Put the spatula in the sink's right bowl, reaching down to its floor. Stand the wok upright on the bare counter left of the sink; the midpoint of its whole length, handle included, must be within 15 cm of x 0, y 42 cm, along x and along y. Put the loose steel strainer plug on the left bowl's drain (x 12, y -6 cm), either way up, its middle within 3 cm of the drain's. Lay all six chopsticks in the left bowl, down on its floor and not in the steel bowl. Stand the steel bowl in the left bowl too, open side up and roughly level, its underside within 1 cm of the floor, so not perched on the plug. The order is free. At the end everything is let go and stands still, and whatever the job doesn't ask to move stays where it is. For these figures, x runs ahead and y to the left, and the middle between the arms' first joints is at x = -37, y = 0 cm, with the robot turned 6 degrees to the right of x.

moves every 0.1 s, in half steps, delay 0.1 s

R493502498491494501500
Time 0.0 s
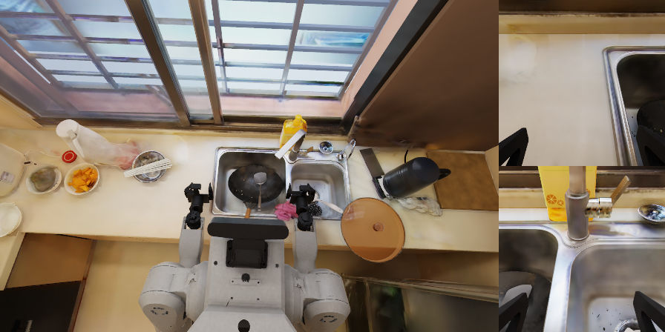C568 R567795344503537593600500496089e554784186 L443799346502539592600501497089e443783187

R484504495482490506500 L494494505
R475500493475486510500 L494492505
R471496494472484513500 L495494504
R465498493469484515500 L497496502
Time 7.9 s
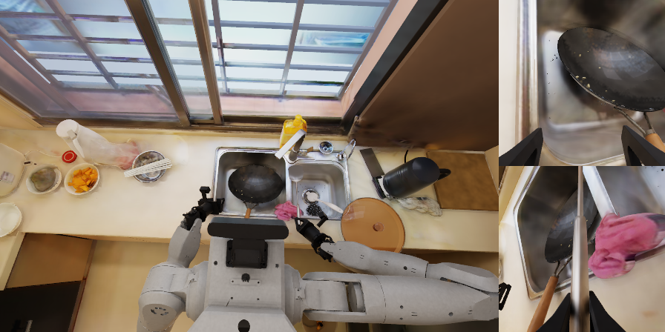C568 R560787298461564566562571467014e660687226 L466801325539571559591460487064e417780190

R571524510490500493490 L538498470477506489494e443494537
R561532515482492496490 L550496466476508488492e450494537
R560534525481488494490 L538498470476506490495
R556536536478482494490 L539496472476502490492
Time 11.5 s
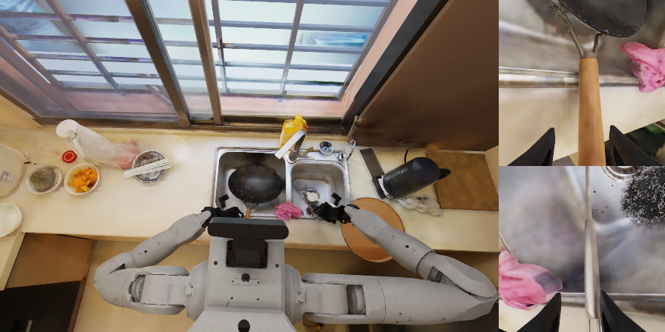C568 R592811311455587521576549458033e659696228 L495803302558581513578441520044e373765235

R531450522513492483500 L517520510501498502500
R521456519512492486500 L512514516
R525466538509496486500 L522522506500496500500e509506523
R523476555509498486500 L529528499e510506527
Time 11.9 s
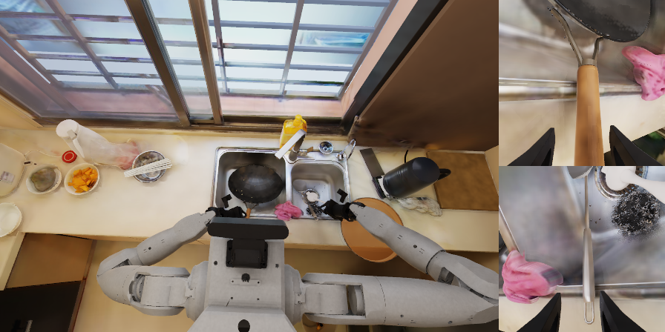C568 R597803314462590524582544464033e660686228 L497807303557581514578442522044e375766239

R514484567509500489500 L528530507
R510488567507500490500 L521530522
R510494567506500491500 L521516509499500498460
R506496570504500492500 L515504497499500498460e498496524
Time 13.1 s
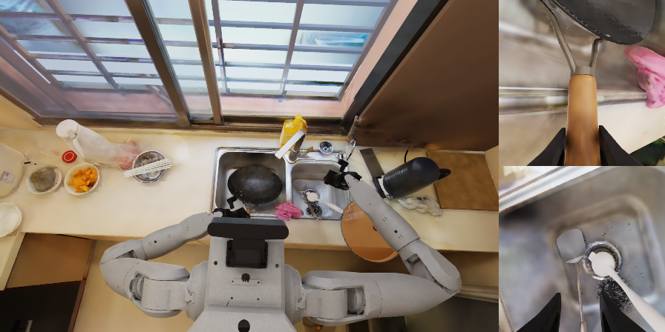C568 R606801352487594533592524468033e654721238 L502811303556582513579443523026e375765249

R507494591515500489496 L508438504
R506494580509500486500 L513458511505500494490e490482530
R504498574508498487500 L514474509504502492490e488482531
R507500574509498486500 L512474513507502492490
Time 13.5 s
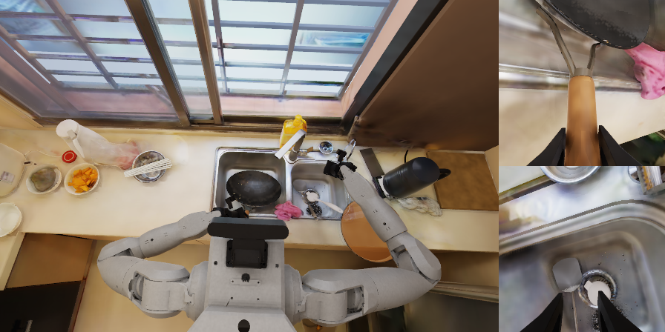C568 R609800368497592539594517469029e648732246 L501806302553584512580445525026e373763251

R504500574509500486500 L510478510505502494490
R504500574508500484500 L515480507505502494490
R500498547506500491500e487504537 L514480505504500492490e492484523
R498496541505500494500e493496535 L514482505504500495490e490482527
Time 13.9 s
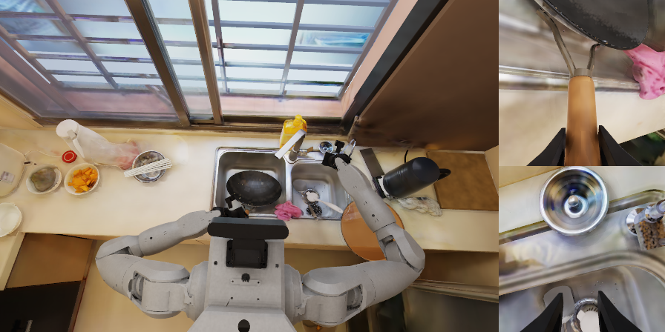C568 R610801381506590544595508470029e642739254 L501805302554583512580445525026e372761254

R509490543507500492500 L508484507
R518486551507502490500 L503488508
R505490534504500495500 L506494501
R495498524503500498500 L506494501
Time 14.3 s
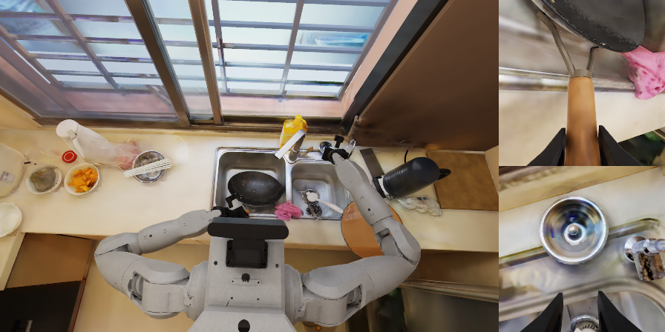C568 R613800388511588547595504470029e640739260 L501804303554583513579444524027e371760257

R500502520502500496500e500488520 L506494501e490482520
R503504520e501486522 L504496499e489482523
R505490524503500498500 L502494503
R508480529506502495500 L504496502
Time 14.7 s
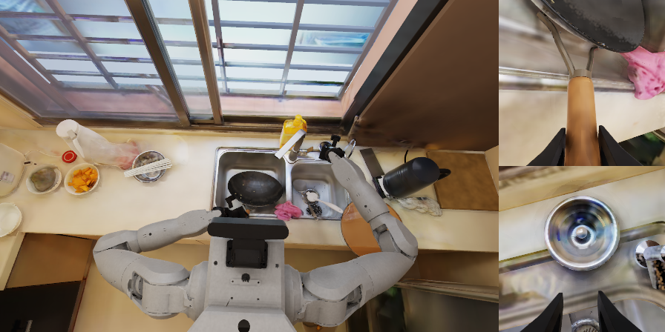C568 R611804390512588545596501471029e639739263 L501804303554583513579444524027e370758259

R507492522504500495500 L505498496
R503500518 L503498498
R498502514502500499500e501490514 L503498498e493488515
R496502505e504488509 L503498498e493488515
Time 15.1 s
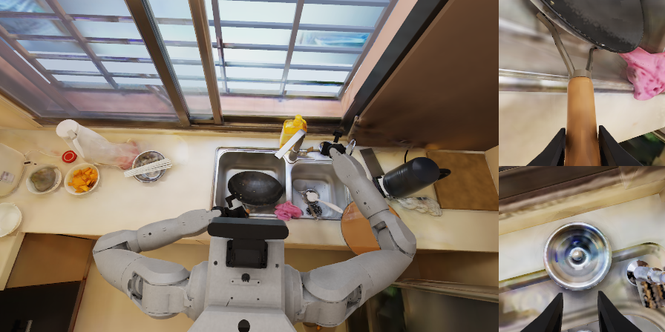C568 R613801395515586548596499470029e638739266 L501804303554583513579444524027e370758259

R500492507
R506486508
R505494504
hold
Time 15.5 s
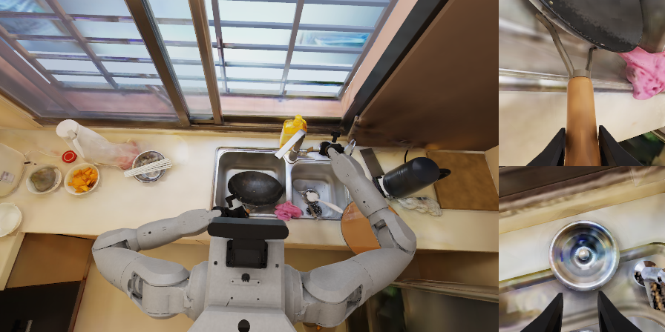C568 R612801395515586548596500471029e638738268 L501804303555583513579444524027e369756261

hold
hold
hold
hold
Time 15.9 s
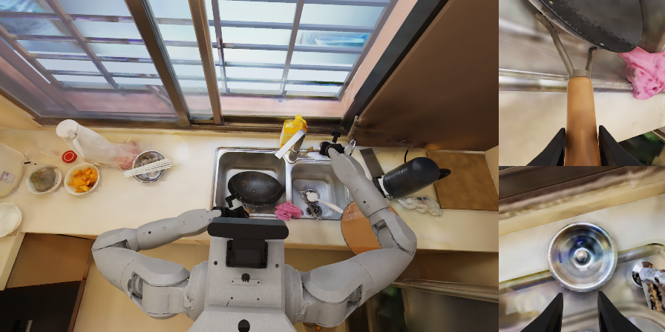C568 R612801395515586548596500471029e638738268 L501804303555583513579444524027e369756261

hold
R504512512 L484484495503502498490
R509522523 L465468489506504495490
R513526525 L445458483509508496490
R498526521 L435456483512508496490
R496526518 L431454493516504495490
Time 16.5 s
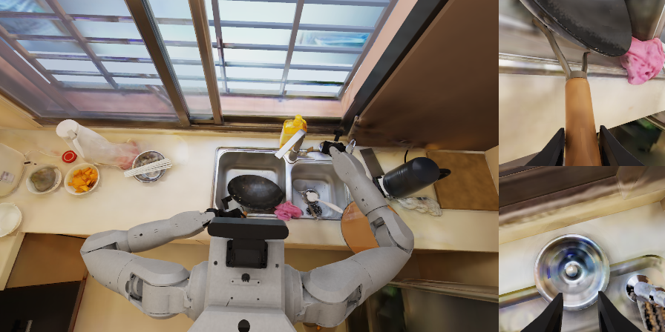C568 R616804399516586549595499469029e637739270 L497797299560579512577439518028e362748258

R497516512 L447470509513498501490
R501520512e495496516 L439478512514498502490
R502526516e491498519 L429480507516500501490
R506518518 L432478505516502501490
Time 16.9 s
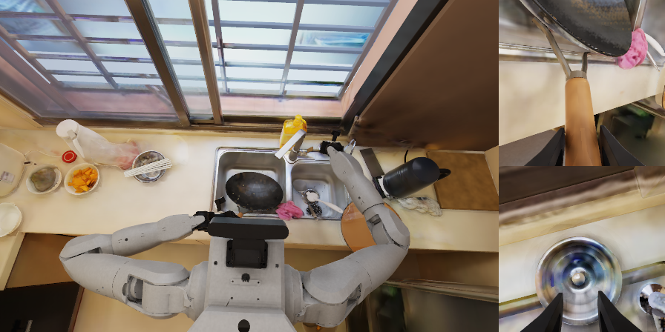C568 R615809401515586548596499471029e635740272 L490789296566574514573433511029e353735253

R507516522 L425476505520504500490e451396459
R507532522 L421480508522504499490
R500500500500500500500 L500500500500500500490
R500500500 L500500500500500500490
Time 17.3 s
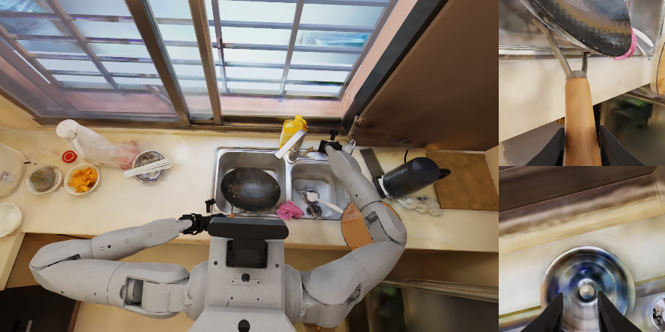C568 R614811404514586550596500472029e633741274 L481785295570570516570429500029e345720247

R501492487 L508504504
R503494490 L501496512505498496490
R501498494 L490498524507492502490
L484506529506490505490
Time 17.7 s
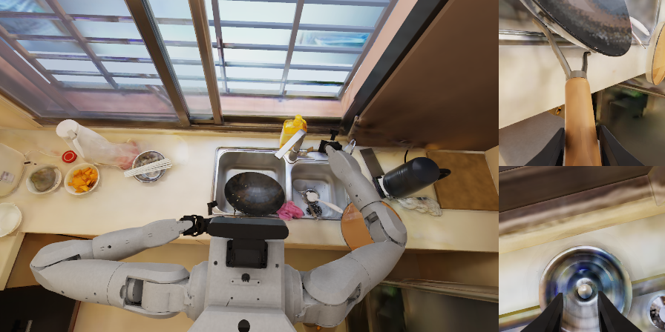C568 R614810404515586549596500471029e633741274 L483783291573568511568427499029e345720247

R498502497 L482508530506490505490
R498502497 L486506528506492505490
R498502497 L488506524505494504490
L493504515502496503490
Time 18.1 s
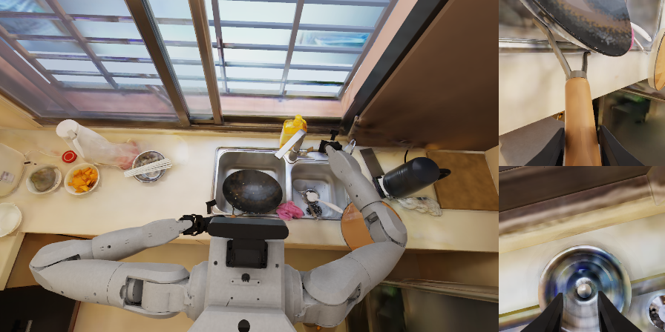C568 R614810404515586549596500471029e633741274 L481784293571569515570428500029e345720247

L498502504
hold
L502498499
L503498500
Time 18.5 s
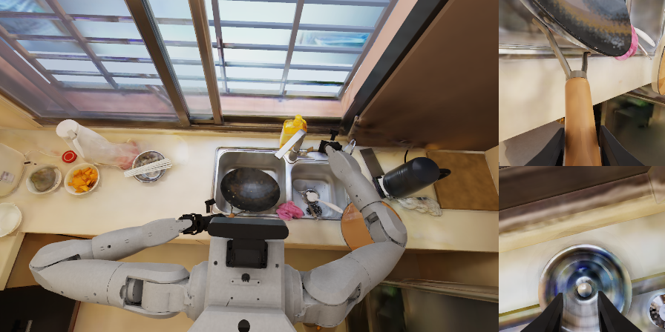C568 R614810403515586549596500471029e633741274 L480785294570570516571429500029e345720247

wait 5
R504504502504512499500 L486500495503502498490
R507506502508524497500 L474500492509506496490
R506514505509526496500 L451502487515510494490
R493522508509522499500 L429512480516512498490
R491524509504514499500 L416518480514510499490
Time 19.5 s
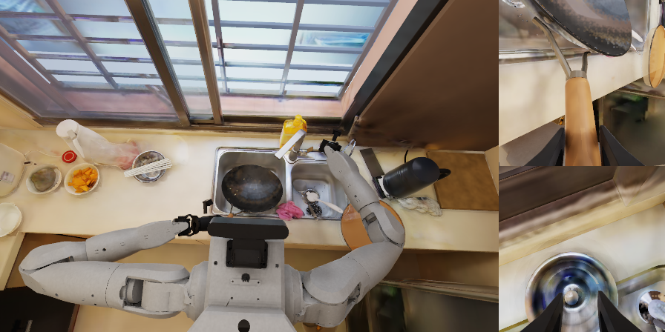C568 R617811404525583551591499458029e632743274 L477782293575563517565425490029e342711244

R499524508502506499500 L411522480514508499490
R503512508502502499471 L412520485514506499490
R506502505503502500471 L417512489515504497490
R504498502501502502484 L422506492515504497490
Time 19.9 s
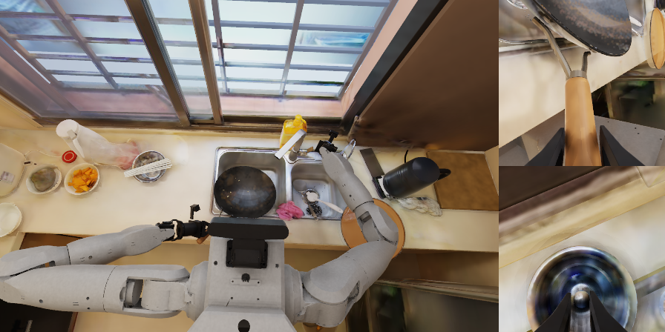C568 R615815405527582550589499454014e629746275 L462785288579560515562425476029e339691239

R504498502500502500488 L421506493515502497490
R505498504502500499488 L419508495512500496490
R504498502502500499488 L416508494510500497490
R504488499 L418508496510498497490
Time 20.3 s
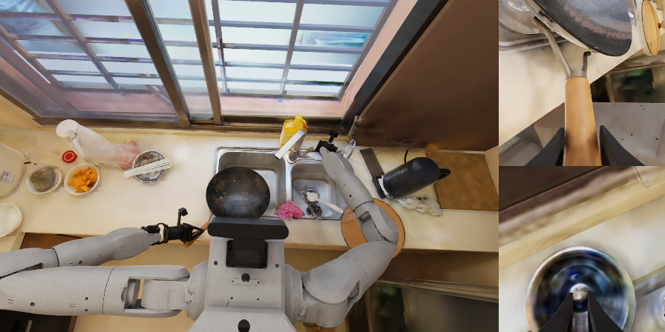C568 R615815405527582550589499454012e629746275 L451785284582556515557425467029e339678237

R502480496 L420506496510498497490
R502466493e519478496 L420502496509496496490e511444505
R502458493e524474495 L420502496509496499490e510446507
R504464499 L419504495506494498490
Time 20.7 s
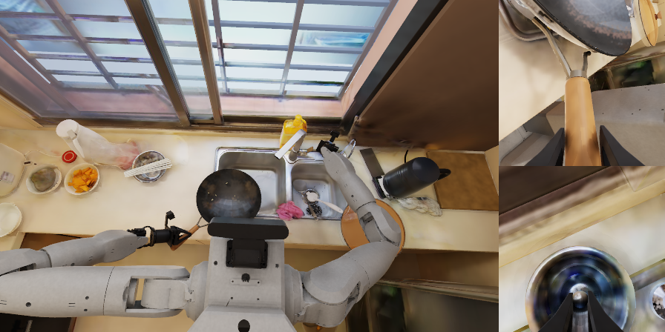C568 R615812403527583550589499454012e630744275 L436785281584553513553425461029e341667236

R505480504 L418506493506494498490
R501496502 L416506494506494498490
L418502496507494500490
L419500497507494500490
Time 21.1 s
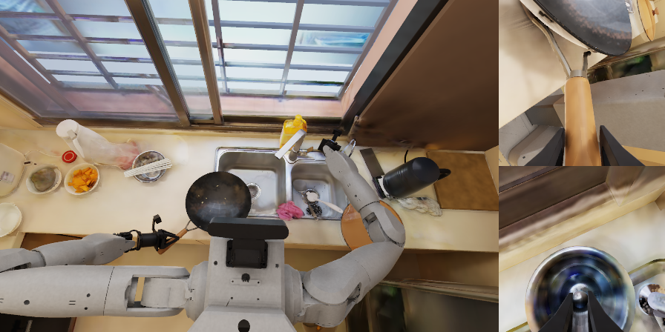C568 R617808404527582550588499453012e632742274 L423786277585551513552425459029e342661236

L420500496506494498490
L418504496506494498490
Re506486505 L415504495507494500490
Re508484507 L414504494507494500490
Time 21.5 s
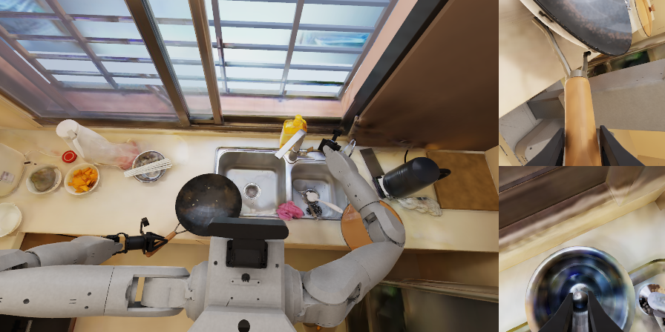C568 R616808403527582550588499453012e632742274 L410787274586549512550424458029e343657235

R500492503 L414502494506494501490
R505486506 L415502492507494500490
R504496502 L415504492507494500490
R498508497 L414504494507494500490
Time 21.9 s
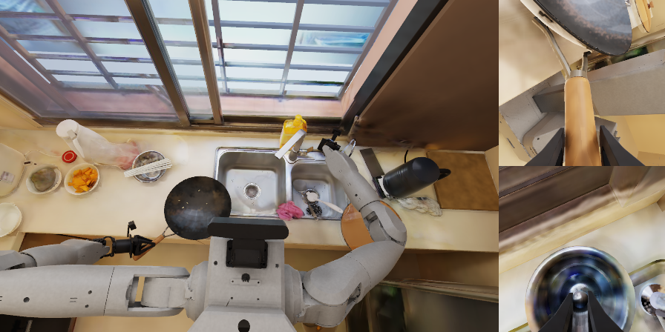C568 R616807404527582551589500453012e633741275 L397787270587548512548424456029e344656235

R498508497 L414504494507494500490
R499504498 L414506494508494501490
L415506492507494500490
Re505486506 L417508491507494500490
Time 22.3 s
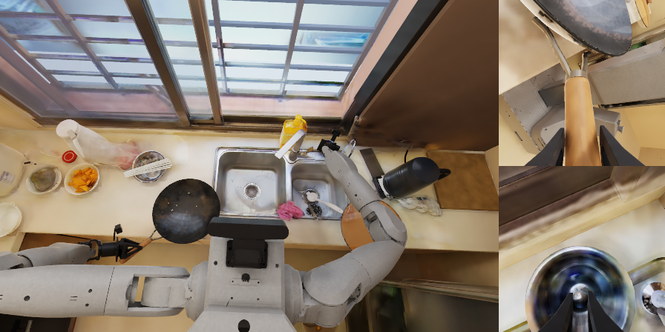C568 R616809403527582550589499454012e633740275 L383788267587548511547425454029e343657234

Re508484507 L417508491507494500490
R502494503 L415510492507494500490
R504494502 L414512494507494500490
R502500499 L414514491508494501490
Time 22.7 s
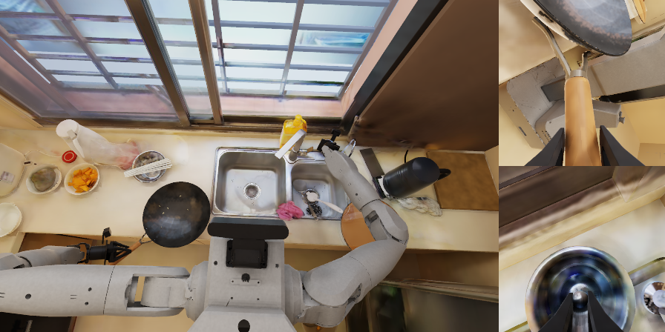C568 R615808404527582551589500454012e634739276 L371790264589545511544424452029e342661234

R499506496 L415518492508494501490
L440510496508494501490
L451518501508496501490
L457522502509496499490
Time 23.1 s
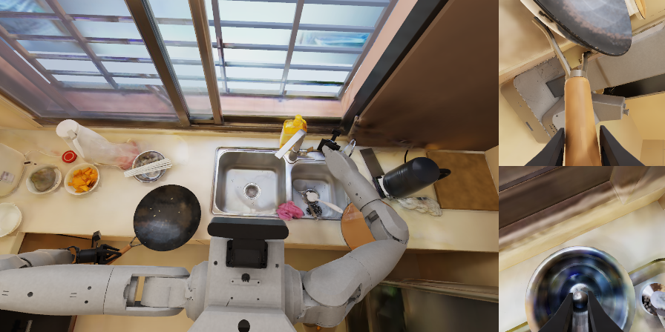C568 R616808404527582551589499454012e634738276 L360794261589544511543425450029e341667234

Re505486506 L451524501509496499490
Re505484506 L465526506507494502490
R502494503 L478524507505492504490
R502492506 L480516507505492504490
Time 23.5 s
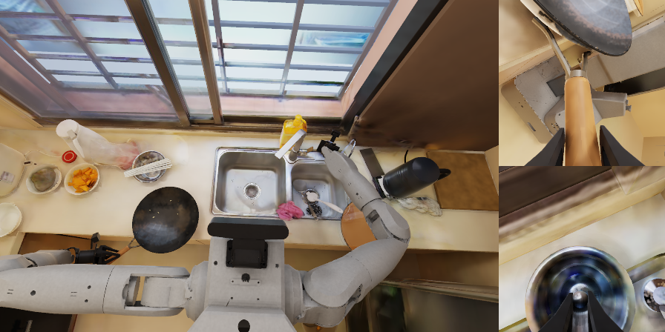C568 R615809403527582550589499454012e635737276 L357799260590542510540425447029e340675234

L478514507505492504490
R496508495 L475514506504492505490
R498506497 L475516506502492506490
L475518506500492507490
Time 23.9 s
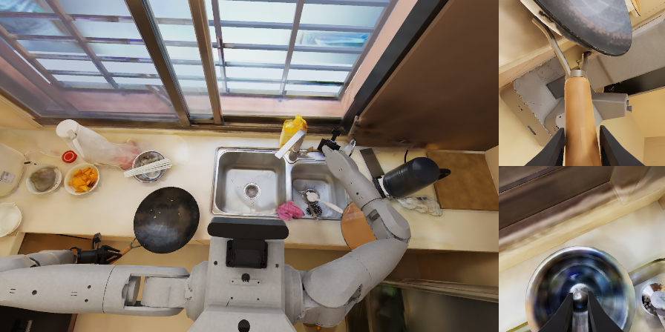C568 R616808404527582551589499454012e635736277 L357801260591540510538425446029e339678234

Re505486506 L474520504500492507490
Re505486506 L471516504501490509532
R502492503 L472514503500490510532
R502494503 L472512503498488511529
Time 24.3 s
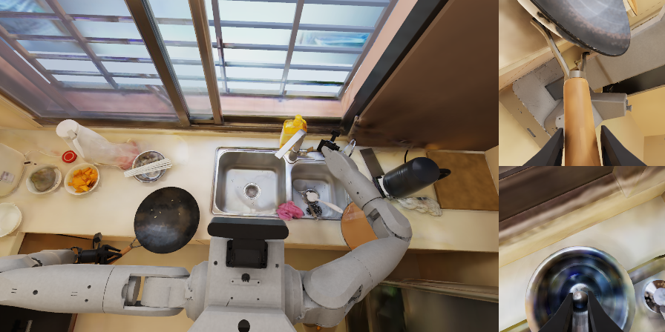C568 R615809403527582550589499454012e635735277 L358801261593537509535425444040e339679234

R500506497 L465520503496486515510
R499508496 L463522500495486516500
R498504497 L463522500495486516500
L472514498495492511500
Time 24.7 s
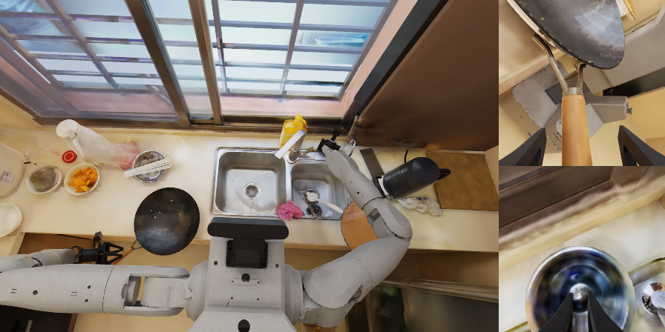C568 R616808403527582550589499454012e635735277 L358802262592537511537426443059e339680234

L483510497498494507500
L490508497498496504500
L495504496
hold
